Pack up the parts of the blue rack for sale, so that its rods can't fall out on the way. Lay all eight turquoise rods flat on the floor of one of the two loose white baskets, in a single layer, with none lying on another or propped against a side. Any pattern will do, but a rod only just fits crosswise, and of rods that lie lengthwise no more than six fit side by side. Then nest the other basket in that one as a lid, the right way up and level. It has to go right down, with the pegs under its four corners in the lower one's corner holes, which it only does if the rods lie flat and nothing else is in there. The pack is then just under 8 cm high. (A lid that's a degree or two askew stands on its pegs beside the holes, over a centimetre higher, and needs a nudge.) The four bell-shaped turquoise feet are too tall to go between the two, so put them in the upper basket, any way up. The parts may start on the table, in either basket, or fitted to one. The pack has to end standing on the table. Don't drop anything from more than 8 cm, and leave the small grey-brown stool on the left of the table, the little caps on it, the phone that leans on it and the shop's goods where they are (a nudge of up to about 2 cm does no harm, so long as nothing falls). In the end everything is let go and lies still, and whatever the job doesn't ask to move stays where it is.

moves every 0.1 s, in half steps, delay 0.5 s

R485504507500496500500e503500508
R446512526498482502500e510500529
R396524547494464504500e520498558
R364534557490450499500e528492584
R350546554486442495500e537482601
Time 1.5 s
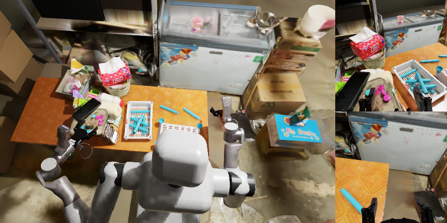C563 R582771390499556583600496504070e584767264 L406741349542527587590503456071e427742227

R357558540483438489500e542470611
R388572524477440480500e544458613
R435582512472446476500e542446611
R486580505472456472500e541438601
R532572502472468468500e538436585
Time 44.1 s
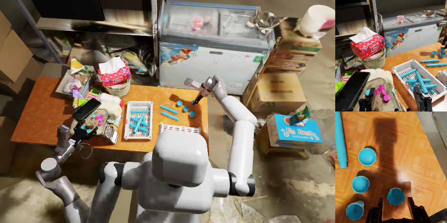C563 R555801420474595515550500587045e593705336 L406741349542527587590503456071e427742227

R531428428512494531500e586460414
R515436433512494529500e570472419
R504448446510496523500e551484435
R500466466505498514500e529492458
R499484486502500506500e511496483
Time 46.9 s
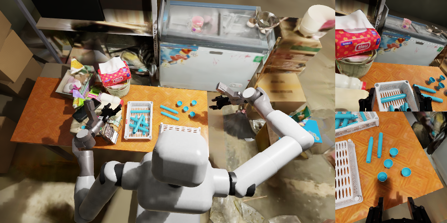C563 R572773398438575525538500593045e628688309 L434759388539533586589463473071e413751251

L552566472476514526500e477492548
L538560467478514529500e479490545
L524554466482512531500e481490541
L514544469486512529500e483488537
L508538468486512527500e486488531
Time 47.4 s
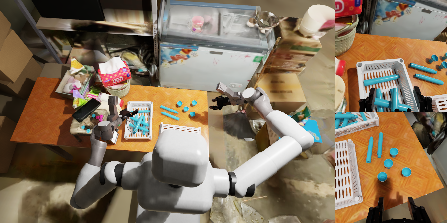C563 R572773398438575525538500593045e628688309 L453779387537561570593470478071e407752264

L500530474490510525500e488490527
L499520480493508520500e490492521
L499514486495506514500e493492516
L498506494497504508500e495496510
Le498498504
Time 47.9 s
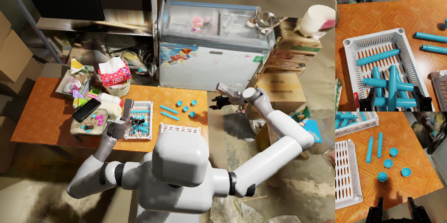C563 R572773398438575525538500593045e628688309 L458792379526578557596488473071e402749273

hold
hold
hold
hold
L500502500498502502465
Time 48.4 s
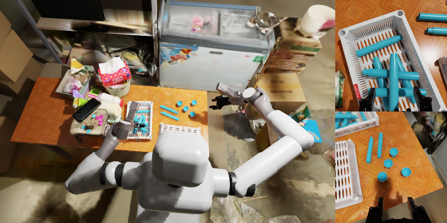C563 R572773398438575525538500593045e628688309 L457797375518584551595499468071e400748277

L500504502494502504465
L502510506488502505477
L505514508482504505494e502498558
L505516510488502503500e486480555
L495516516496502506500
L502520506
L502520506e486480523
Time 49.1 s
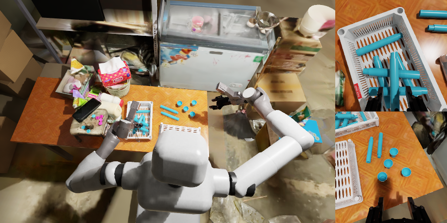C563 R572773398438575525538500593045e628688309 L457798375516587546594501467037e401748280

L502518504498500502500e480474525
L496516504
L500510504498500502500
L500510502e487478519
L502510502e482472525
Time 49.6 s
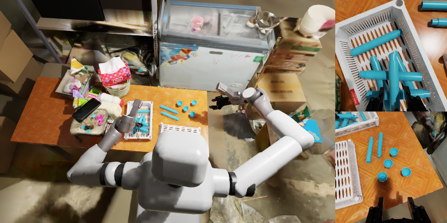C563 R572773398438575525538500593045e628688309 L458802377515590540594500465036e400747288

L496510504498502502500
L500506502
L500502502498500500472
L502502500498500500472e493488510
L502502500500500500483e493488510
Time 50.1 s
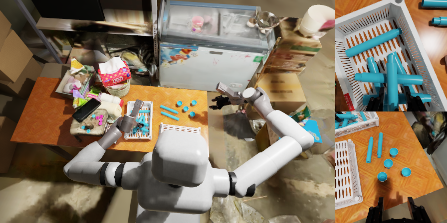C563 R572773398438575525538500593045e628688309 L459805378515591539594500465036e398743292

L496500500500500502491
L498500500500500502491
L502500500500500500491
L502496498
L500492500
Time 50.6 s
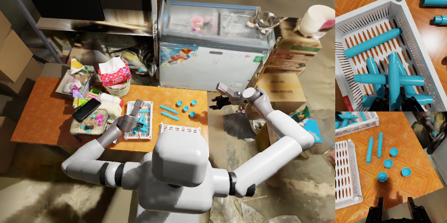C563 R572773398438575525538500593045e628688309 L459806378515591538594499465018e396740294

L500480502
L498470502e483468517
L498474504e481462519
L494488506
L500496502
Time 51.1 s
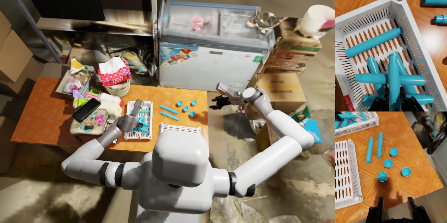C563 R572773398438575525538500593045e628688309 L458806378514592537594500465018e396739295

hold
hold
hold
hold
L500498504500504500490
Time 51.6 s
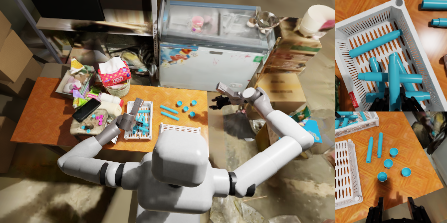C563 R572773398438575525538500593045e628688309 L458802378514592538594500465018e393735297

L500500506500510500490
L493502512500520502490
L493502516500526502490e485460519
L490500521500530502490e482454525
L488498525502534502490
L488500523500534502490
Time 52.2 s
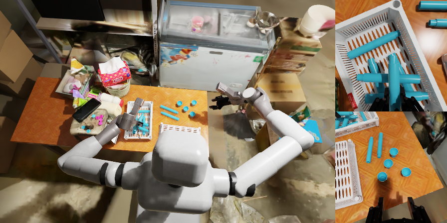C563 R572773398438575525538500593045e628688309 L459801378516591537592499461018e393733298

L490500521500532502490
L492498526500532502490
L492500526500534502490
L490500527500532502490
L492500526500532500490
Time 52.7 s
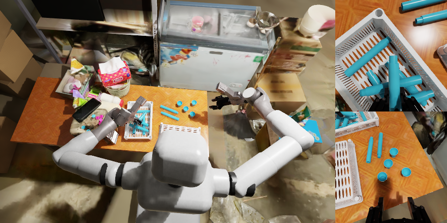C563 R572773398438575525538500593045e628688309 L459802382526591532579500438018e391726302

L497500518502518500490
L495500516500516502490
L499502514500526500490
L497500518502520500490
L495502516500516502490
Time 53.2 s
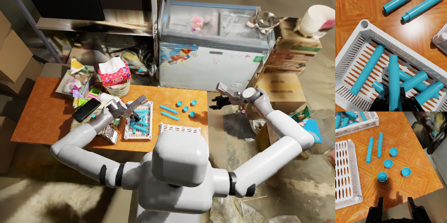C563 R572773398438575525538500593045e628688309 L459802387534592522555500416018e391720308

L499504514500520500490
L499502516500520500490
L495502512500514500490
L499502512500512500490
L497504510500512502490
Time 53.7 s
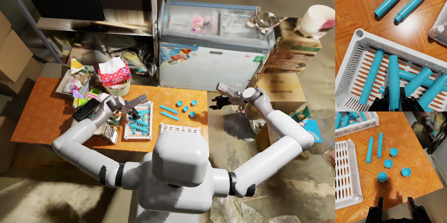C563 R572773398438575525538500593045e628688309 L458802391537592514536500407018e393718313

L499504512500514500490
L499504512500514500490
L497506512500512500490
L499504510500512500490
L497506510502512502490
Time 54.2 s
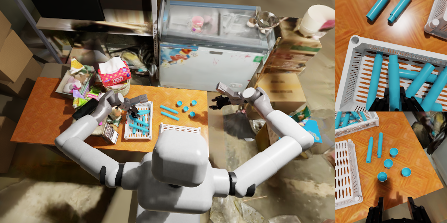C563 R572773398438575525538500593045e628688309 L458803393539592509523500403018e395718317

L497506510502512500490
L499506508500512500490
L497506510500512502490
L499504508500510500490
L498502506
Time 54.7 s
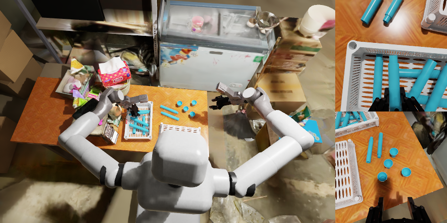C563 R572773398438575525538500593045e628688309 L458804395540591504511500401018e398719321

L498502504e502490506
Le502490506
hold
hold
hold
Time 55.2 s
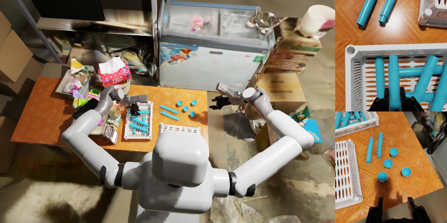C563 R572773398438575525538500593045e628688309 L458805397541591501501500400019e400719324

hold
hold
hold
hold
hold
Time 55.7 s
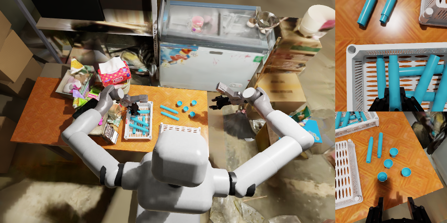C563 R572773398438575525538500593045e628688309 L458805397540591501501500400019e400718324

L504510498
L506522496
L504522494
L500524494
L500526498
L500522500
L498514504
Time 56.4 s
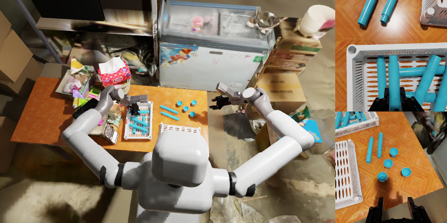C563 R572773398438575525538500593045e628688309 L458806398540591501501501400019e401718325

L497510514
L499512520
L498512522
L498510524
L498506524e524496524
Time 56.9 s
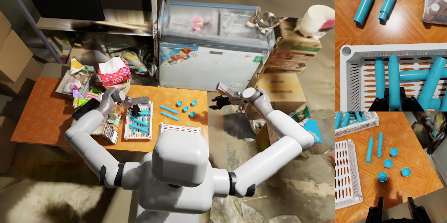C563 R572773398438575525538500593045e628688309 L459811398541591501501501400019e403720326

L498502526e524494524
L495500518
L497500508
L499500488
L500500476
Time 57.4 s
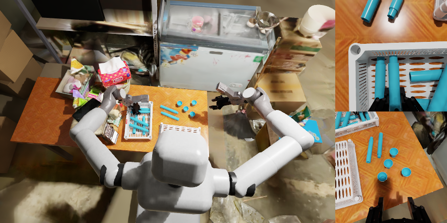C563 R572773398438575525538500593045e628688309 L459813403541591500501500400019e407722329

L498502476
L498504474
L498504470
L496504476
L498504474
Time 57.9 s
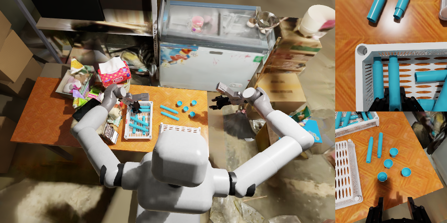C563 R572773398438575525538500593045e628688309 L459813405541591501501501400019e409721331

L498502470
L498504476498502500514
L497504488498500500509
L498504496498500502506
L496504496
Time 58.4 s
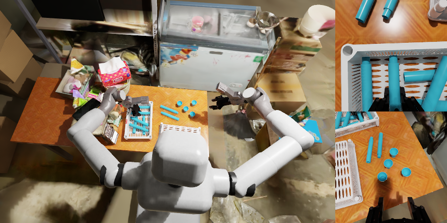C563 R572773398438575525538500593045e628688309 L459813399541591501501501400019e404720327

L498502498
hold
L496492500
L496482500
L496474500
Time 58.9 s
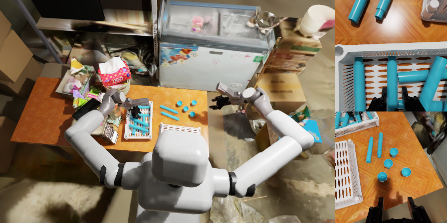C563 R572773398438575525538500593045e628688309 L459813396540591500500500400027e402719326

L496470502
L498468504
L498466504
L498472502
L498476494502508500500
L501478484502514500500
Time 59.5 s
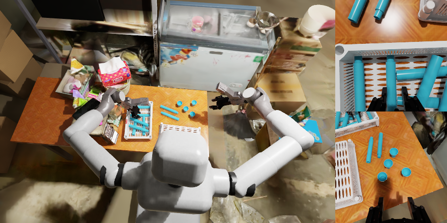C563 R572773398438575525538500593045e628688309 L458810395540592499500499400027e401718325

L501478482502516502500e492474501
L500488478500518504500e496476504
L499494480500518504500
L499498480500516502500
L499498484502514502500
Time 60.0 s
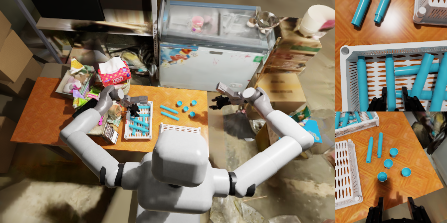C563 R572773398438575525538500593045e628688309 L458804395540592498497500400027e399715324

L499500486502514502500
L501500484500512502500
L499498486500510502500
L501498488500510500500e500482504
L499498490500510500500e500480506
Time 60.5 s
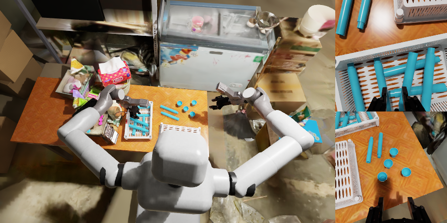C563 R572773398438575525538500593045e628688309 L458802390537593493482500402027e399712324

L497498492502510502500
L501498492502506502500
L501500490500506502500
L499500492500508502500
L501500492500510500500
